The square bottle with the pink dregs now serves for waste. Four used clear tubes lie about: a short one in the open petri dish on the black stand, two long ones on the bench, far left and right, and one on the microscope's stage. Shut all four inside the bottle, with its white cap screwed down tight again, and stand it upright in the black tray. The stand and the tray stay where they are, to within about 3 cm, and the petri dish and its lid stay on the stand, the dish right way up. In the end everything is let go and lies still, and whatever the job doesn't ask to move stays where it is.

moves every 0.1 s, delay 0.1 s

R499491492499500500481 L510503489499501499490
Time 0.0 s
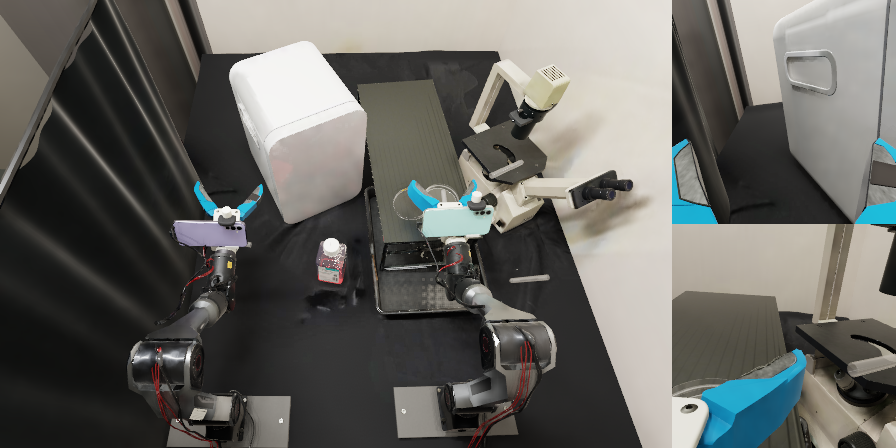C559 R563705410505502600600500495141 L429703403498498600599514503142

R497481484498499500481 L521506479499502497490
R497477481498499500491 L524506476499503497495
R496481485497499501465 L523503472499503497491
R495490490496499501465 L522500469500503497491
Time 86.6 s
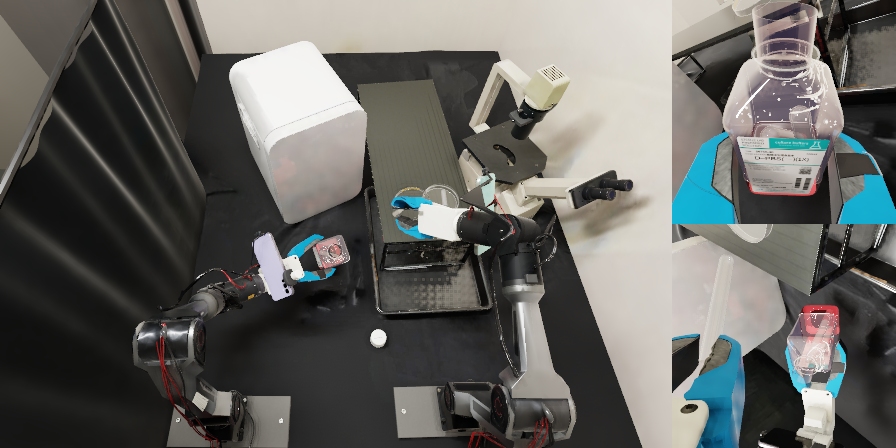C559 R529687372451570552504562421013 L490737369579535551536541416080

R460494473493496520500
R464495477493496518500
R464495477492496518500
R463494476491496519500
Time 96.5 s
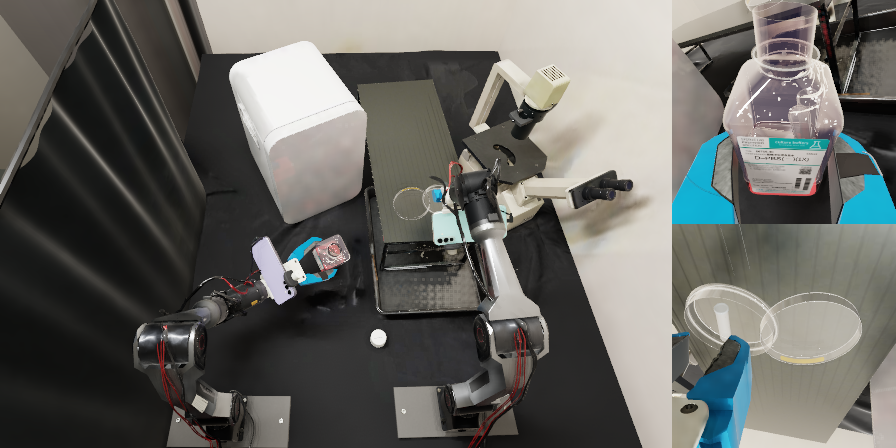C559 R570710396506586551401509496030 L490738368576533555545534417080

R502497504
R500498504
R500498503
R500499502
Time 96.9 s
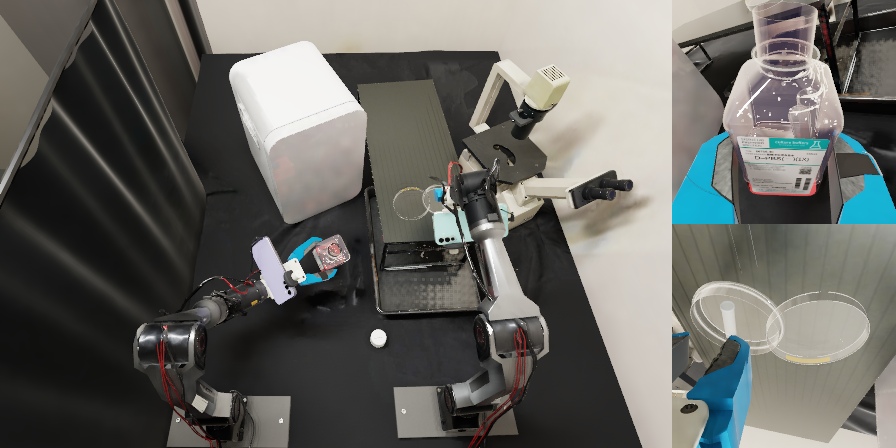C559 R571710397507585552401511496030 L490738368576533555545534417080

hold
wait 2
R500510501499501501500
R500520502498501501500
R500525502
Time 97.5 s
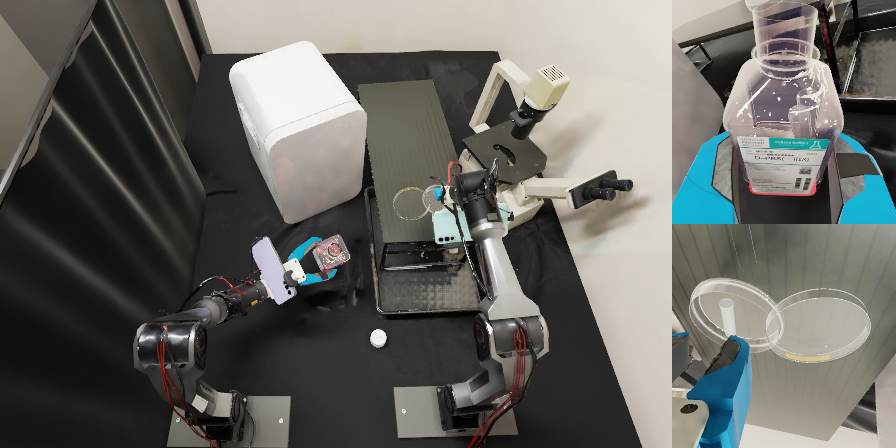C559 R571710398507585552401511496030 L490738368576533555545534417080

R500527501
R501524501
R501521501
R501514500
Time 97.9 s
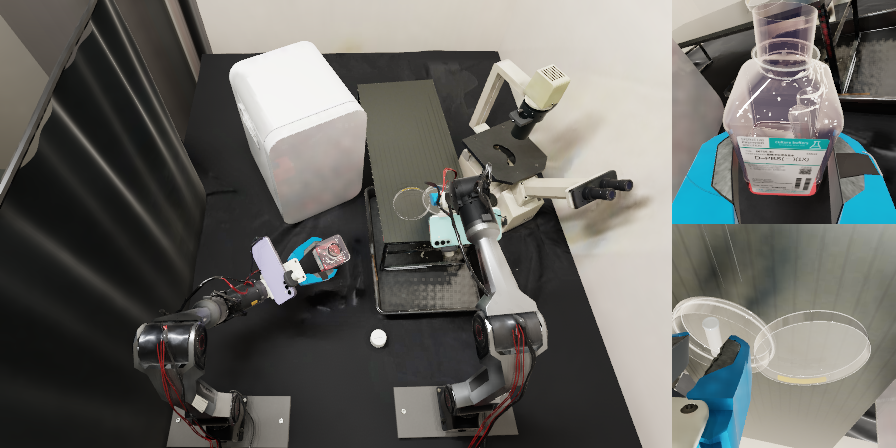C559 R570718399506586551401510496030 L490738368576533555545534417080

R502509499
R502505498
R502504497
R502504497
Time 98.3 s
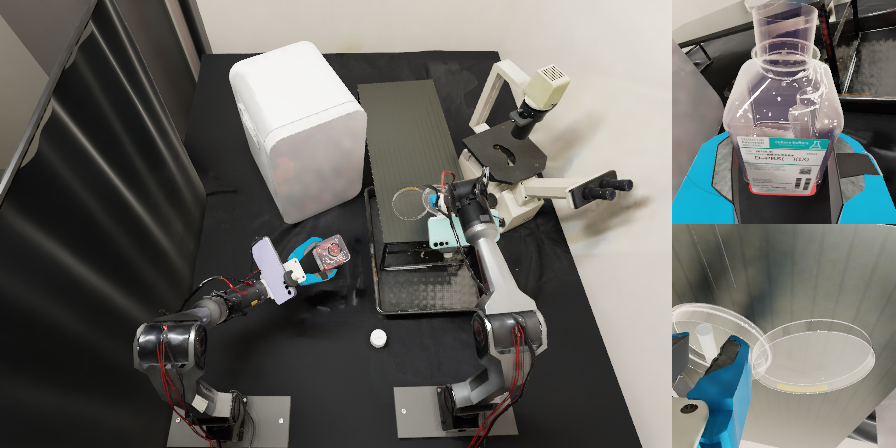C559 R570720400506585552401510495030 L490738368576533555545534417080

R502504497498501499492
R502504497498501500492
R501504497499501500488
R500503497499500500491
R500503497499500500489
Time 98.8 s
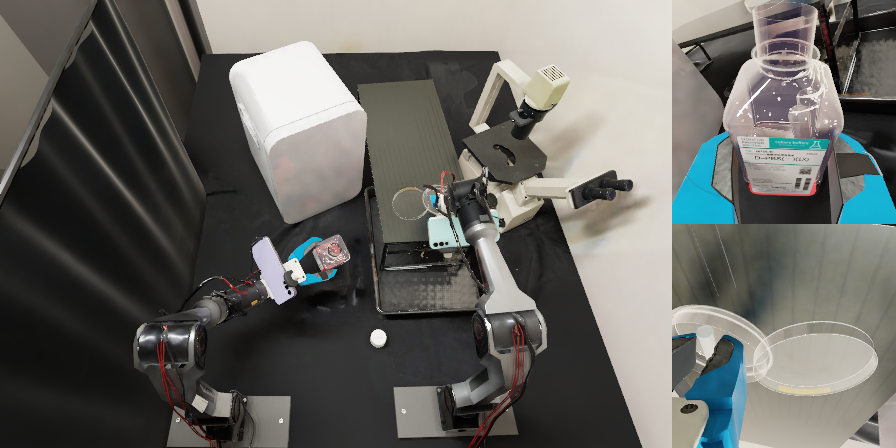C559 R570720400507586551401510496016 L490738368576533555545534417080

R500502497499500500492
R500502498
R500502498
R500501498
R500493498499500500505
R500483498
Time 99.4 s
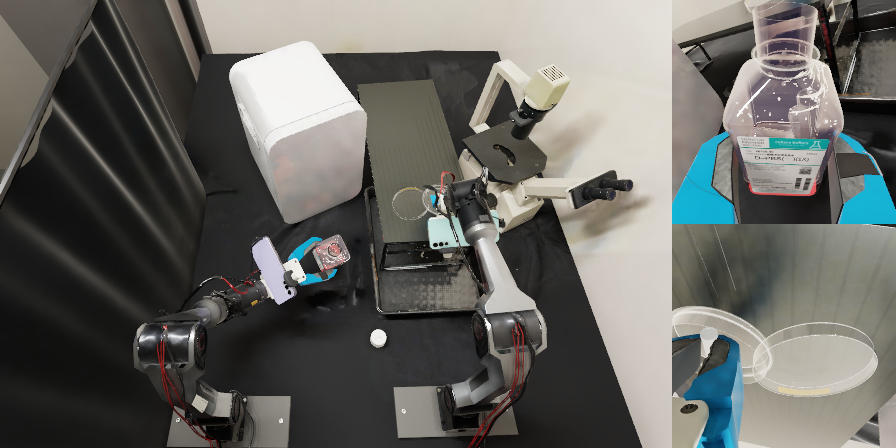C559 R570720399507586551401510496010 L490738368576533555545534417080

R499469495501500500500
R497456495503499500500
R496465498504499500500
R497475500504499501500
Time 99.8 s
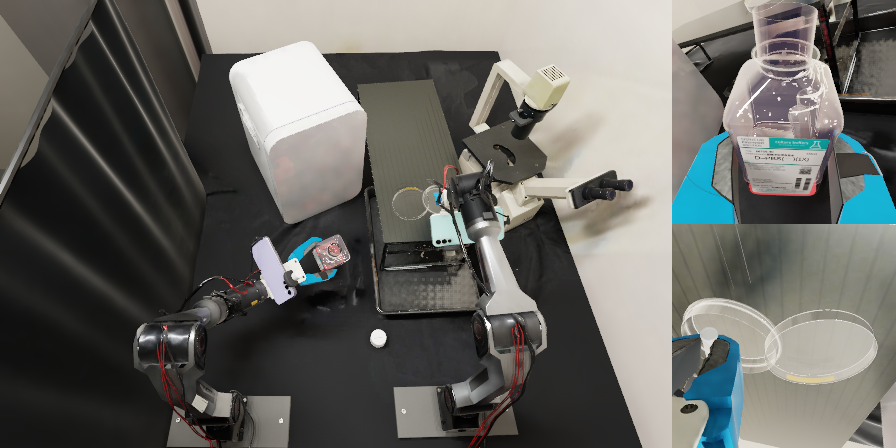C559 R571714397508587549401511498010 L490738368576533555545534417079

R496484502503498501500
R496488504503498500500
R496488504503498500500
R496488504503499501500
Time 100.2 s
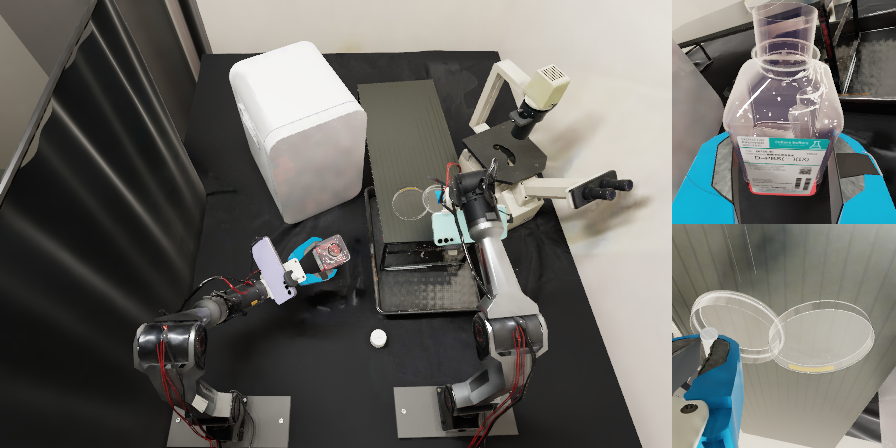C559 R571712396508586550401511498010 L490738368576533555545534417079

R497490504503499501500
R498493502
R499496501
R499497501
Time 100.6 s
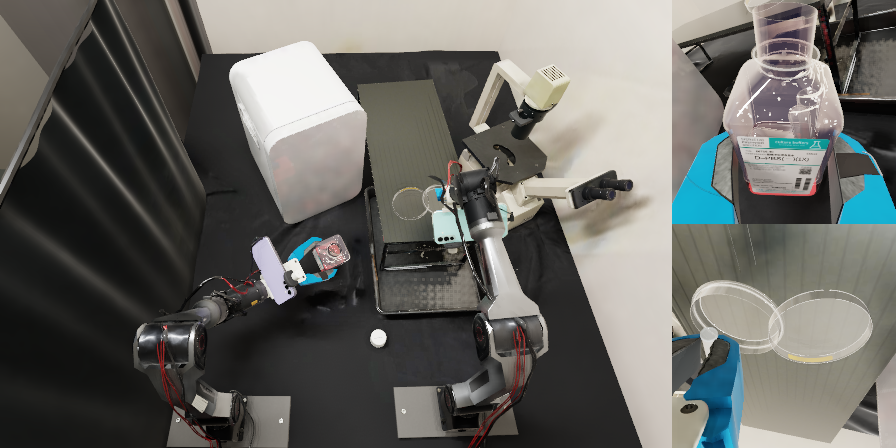C559 R571710397507586551401510497010 L490738368576533555545534417079

hold
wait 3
R491497494501503507500
R481493487501506515500
R474492481501509520500
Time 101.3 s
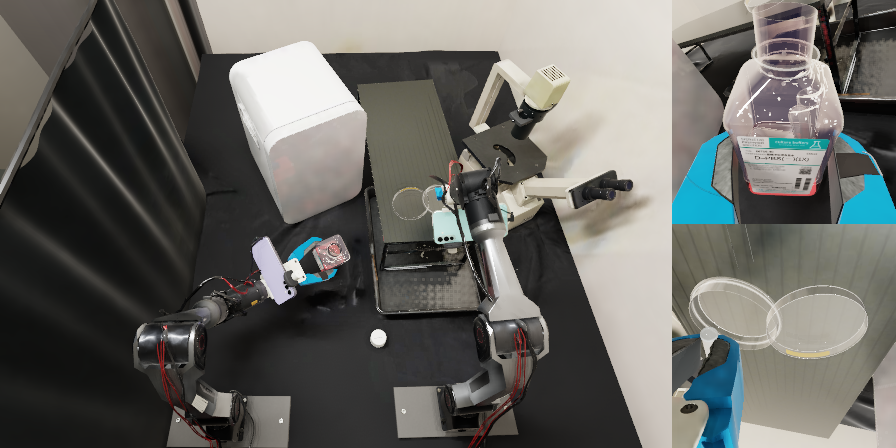C559 R569708396505585553400507497010 L490738368576533555545534417079

R471494478500510523500
R472498477498510523500
R472500477496510523500
R471500477495510523500
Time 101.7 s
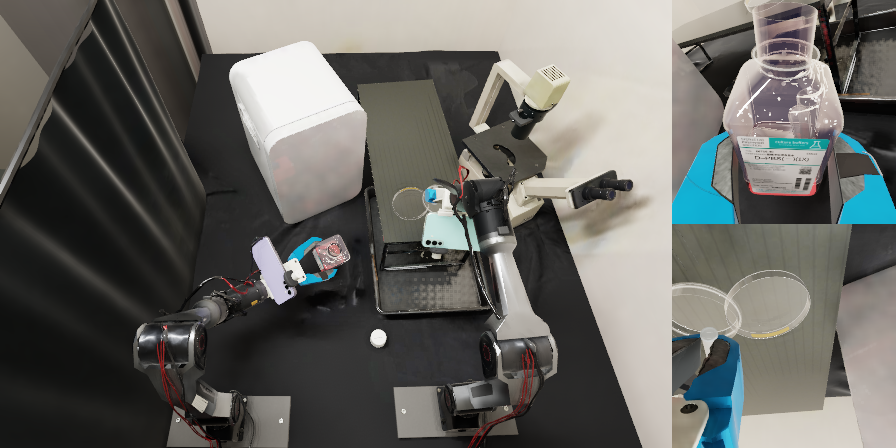C559 R558704390489583555402483506010 L490738368576533555545534417079

R471501477494510524500
R471503476493510523500
R471504476492509523500
R471504476491509523500
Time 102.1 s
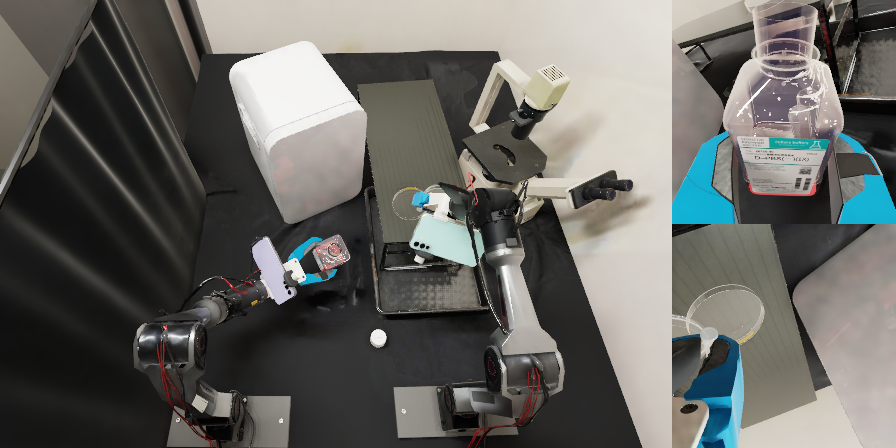C559 R548703383474580554410459517010 L490738368576533555545534417079

R471504477490508523500
R470504478490508523500
R470504478489508523500
R471504479488507522500
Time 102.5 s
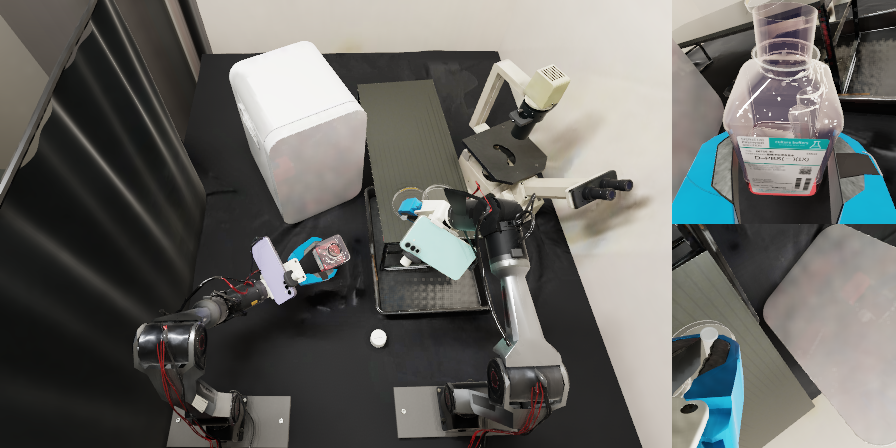C559 R537703376459576551425440528010 L490738368576533555545534417079

R471503481488507522500
R472503481487507522500
R472503480487507522500
R472502482486507522500
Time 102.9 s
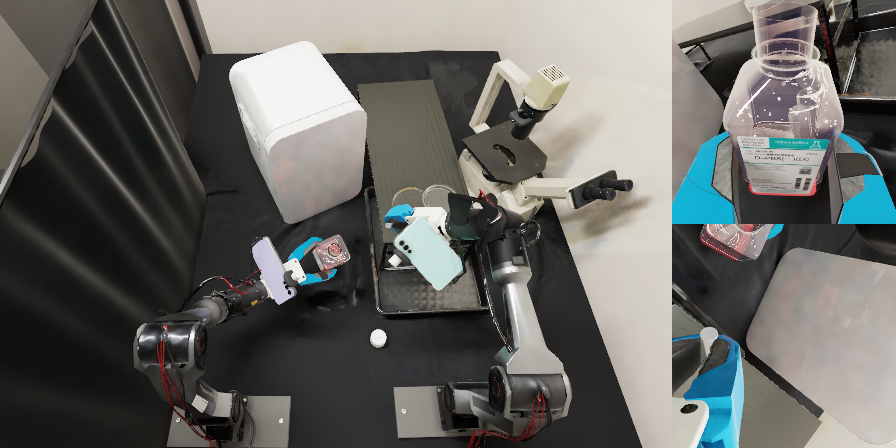C559 R527702370445569546444428541010 L490738368576533555545534417079

R473501483486507522500
R474500485486507521500
R475500486485507521500
R476499488485507521500
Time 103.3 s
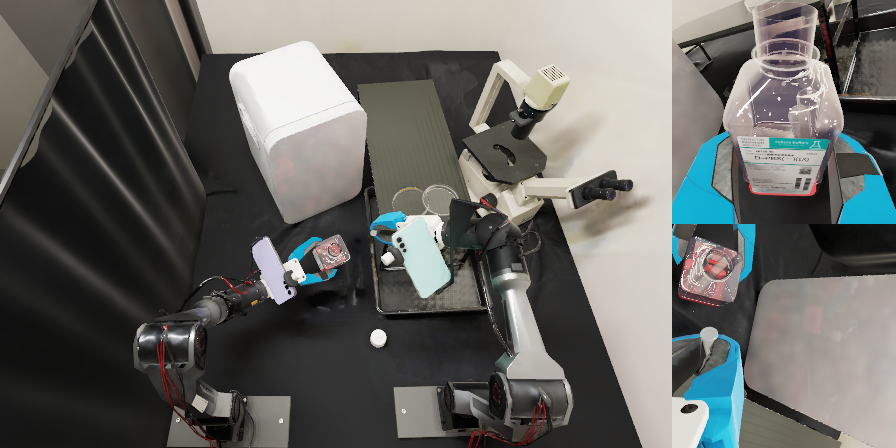C559 R517702364433561541464424554010 L490738368576533555545534417079

R477499489485507521500
R478499490485507521500
R479499490484507520500
R480500491484507520500
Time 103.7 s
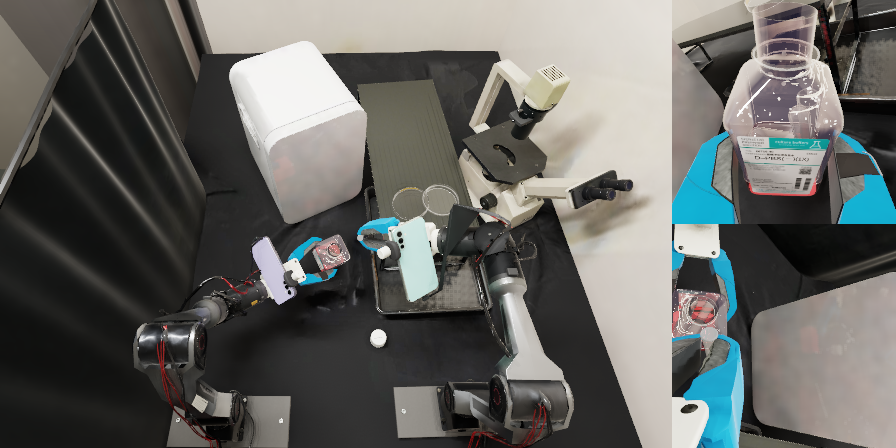C559 R509701359423551538485427567010 L490738368576533555545534417079

R481500491483507520500
R482501492483507519500
R483501492484506518500
R485502493485505516500
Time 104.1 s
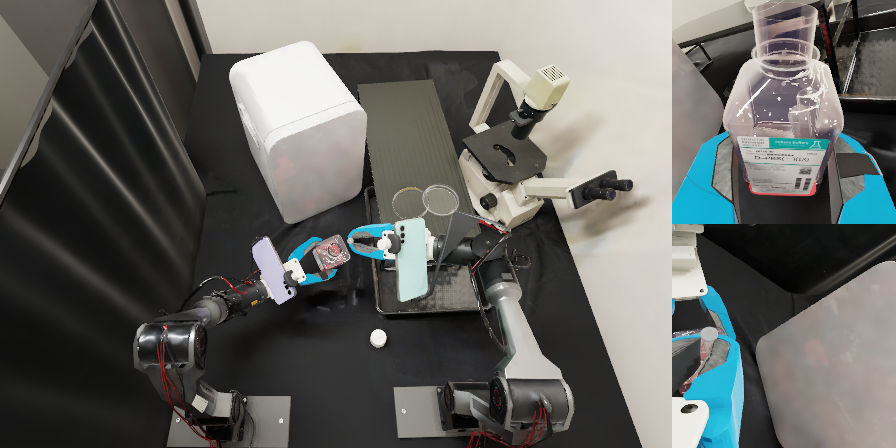C559 R502700357416541537505438579010 L490738368576533555545534417079

R487503494486505514500
R488503493487504512500
R489505494488504511500
R491507496488503510500
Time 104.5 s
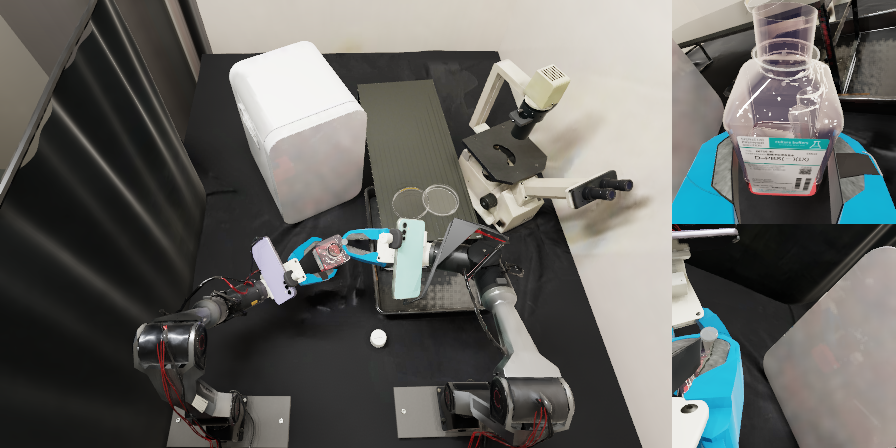C559 R498700356414533538518450585010 L490738368576533555545534417079

R492509497489503510500
R493512500491502507500
R494516502494501505500
R496518503496500502500
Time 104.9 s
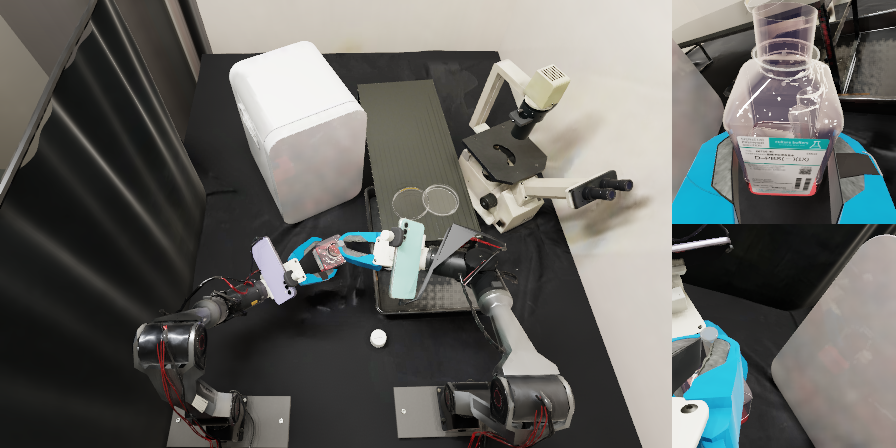C559 R496701355412529538525459588010 L490738368576533555545534417079

R496519503496500501500
R496519503496500501500
R496518502496500502500
R497517502497499502500
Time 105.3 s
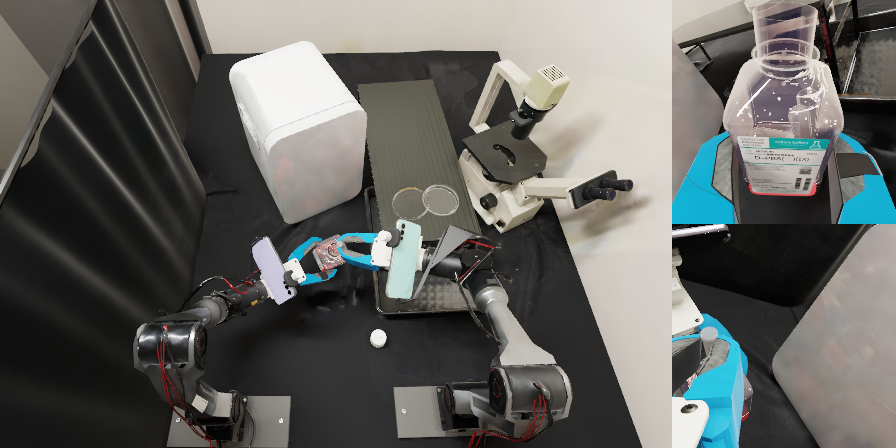C559 R495705357412529539525459588010 L490738368576533555545534417079

R497516501497499501500
R497515500497499501500
R497514500497499502500
R496514500496499502500
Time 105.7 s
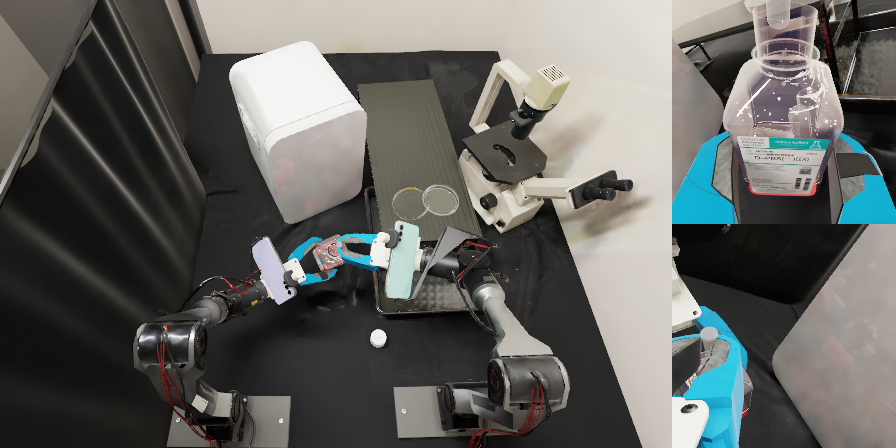C559 R495709358412529539525459588010 L490738368576533555545534417079

R497511499497499502500
R497508497497499501500
R497507496496500501500
R497506496496500501500
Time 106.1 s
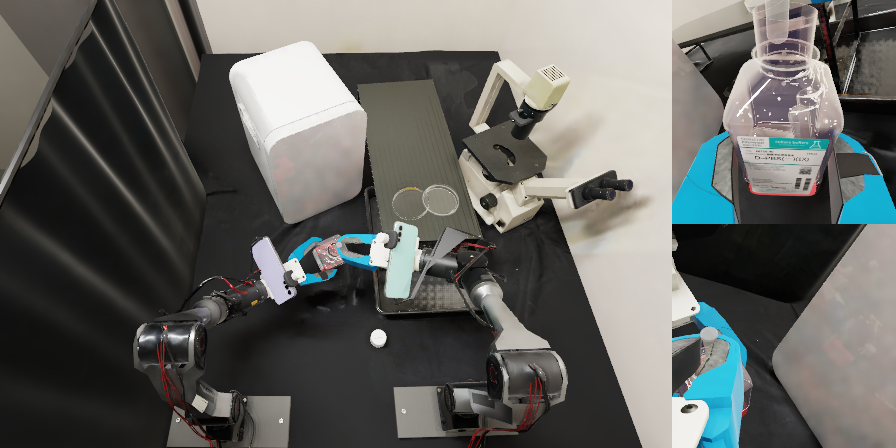C559 R495710359412529539525458587010 L490738368576533555545534417079

R498506496496500502500
R498505496496499502500
R498504497497499502500
R498503497
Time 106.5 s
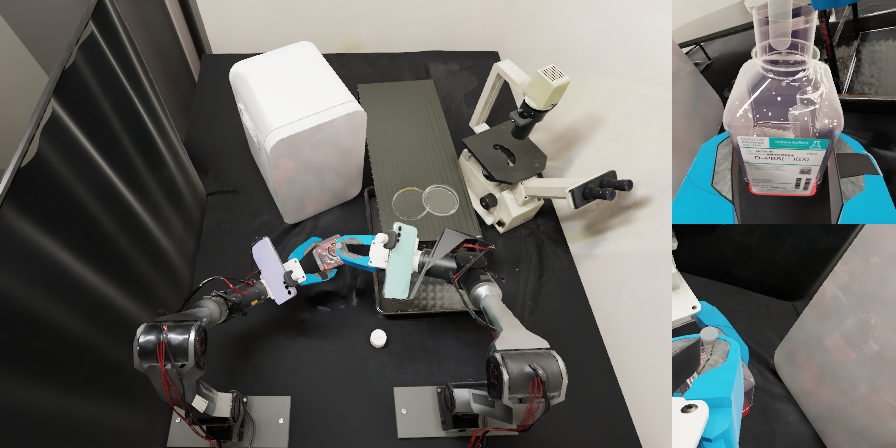C559 R495711359412529539526460588010 L490738368576533555545534417079

R498502497
R499502497
R500502498
hold
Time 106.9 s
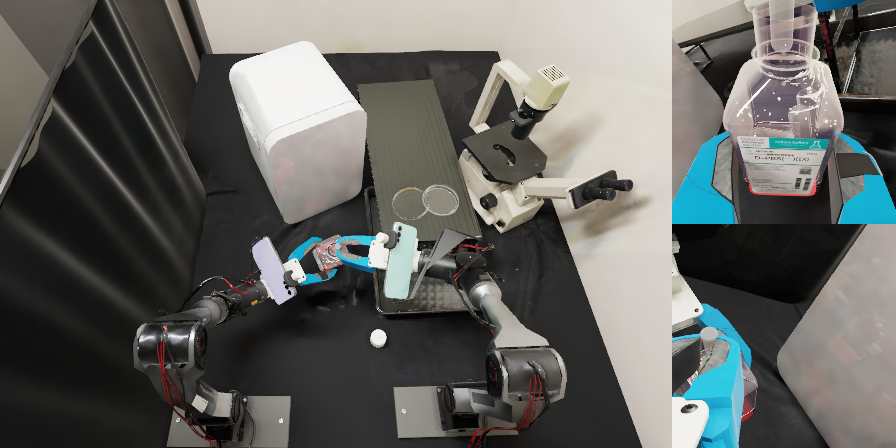C559 R494711358412528538526461589010 L490738368576533555545534417079

hold
hold
hold
hold
R500501500500500499524
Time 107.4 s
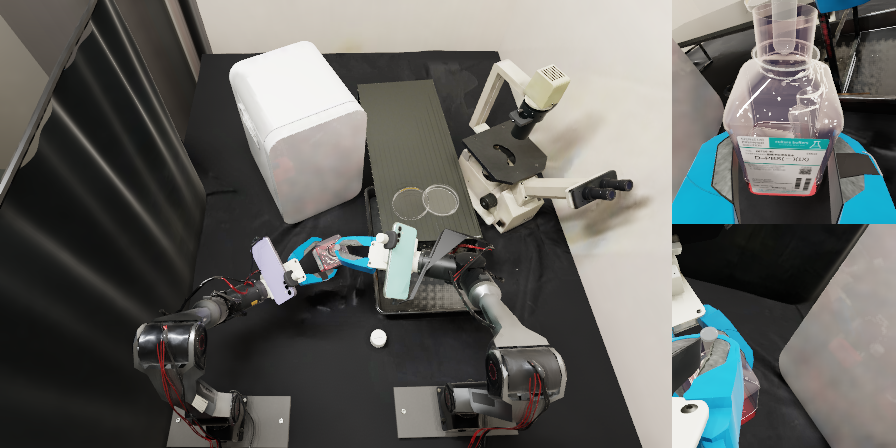C559 R494711358412528537525462589010 L490738368576533555545534417079

R500501500500500499524
R500501500500500500513
hold
hold
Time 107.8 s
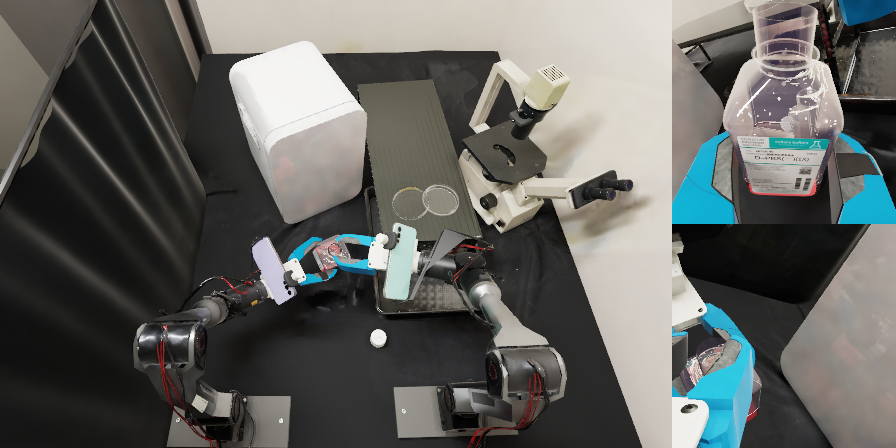C559 R494712357412529537525462589033 L490738368577533555545534417079

R500498501
R500498501
R510488495501500499500
R519478489
R516480489
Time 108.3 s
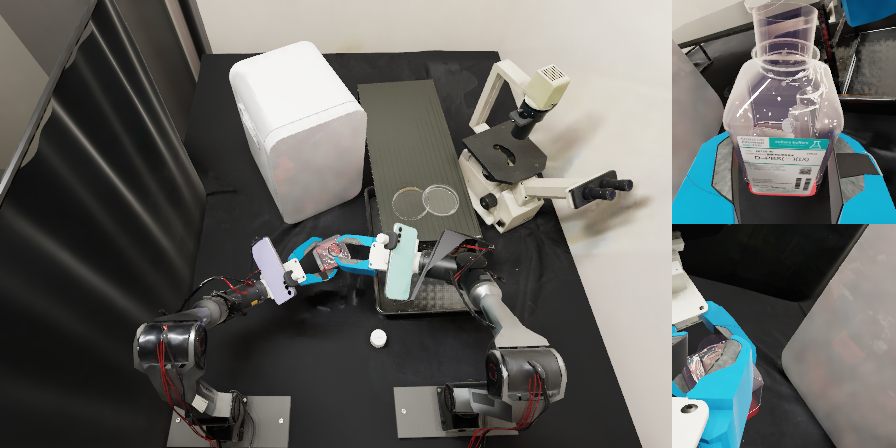C559 R496712357412530537525463589033 L490738368577533555545534417079

R510489483504495494519
R506500477507491488519
R506508475508488483520
R506512474508487482512
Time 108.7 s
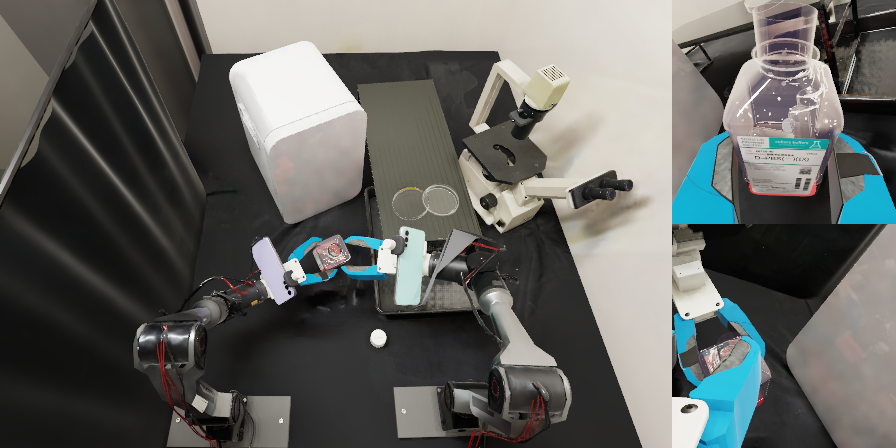C559 R500710352413535533517457589054 L490738368577533555545534417079

R506515475508486481507
R507517475508486481500
R508518476507486481500
R509519477507486481500
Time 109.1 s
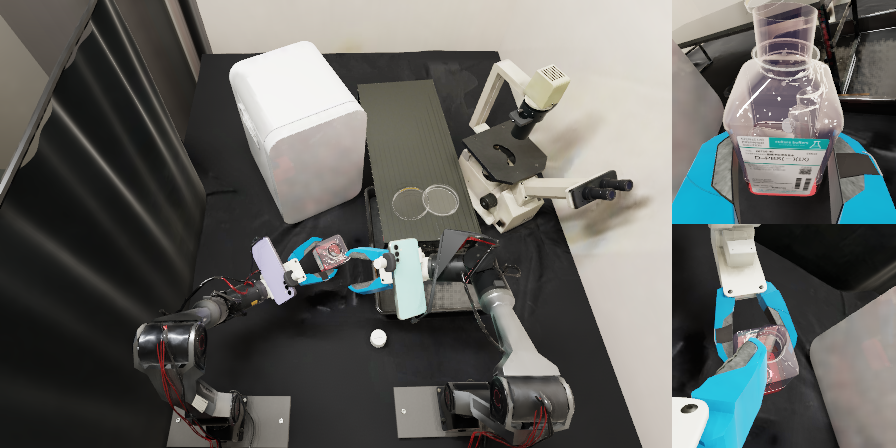C559 R503717344418551524493450586064 L490738368577533555545534417079

R510519479507486482500 L498499501505495504490
R511518480507486482500 L496498503510490507490
R512518482507486482500 L489496507514486509490
R513518483507486481500 L481495511515484510490
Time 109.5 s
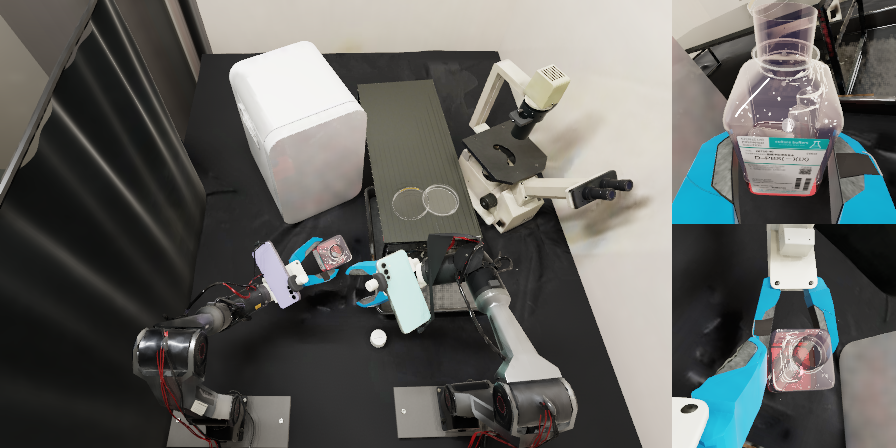C559 R506725336427566514468449580064 L491736368573532561548541422079

R513518484507485481500 L483496511510488508490
R514518485507485482500 L488497507506493505490
R514518487506485482500 L495499504502497502490
R514518487506486482500
